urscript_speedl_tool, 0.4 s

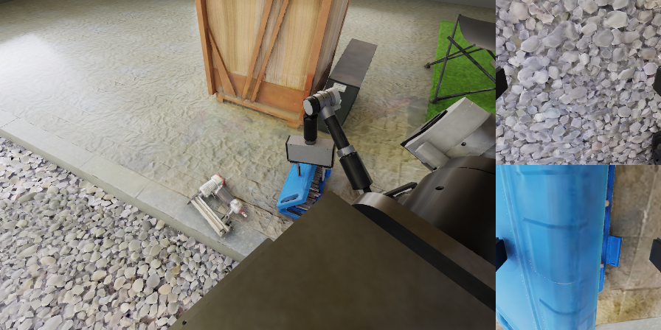R 231 687 525, 19 98 -8, 90 -21 -38, 79. L -619 610 -12, 1 100 -1, 75 0 66, 82. Base. Head -42 50. Camera 822, 0 77 64, 100 0 0

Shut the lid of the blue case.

speedl(in_tool([0.000, 0.035, 0.033, 0.04, 0.00, 0.00]), a=5) # right
rq_move(8) # right
speedl(in_tool([0.000, 0.000, 0.000, 0.00, 0.00, 0.00]), a=5) # left
rq_move(0) # left
set_base([0.000, 0.000, 0.000])
set_head([0.00, 0.00])
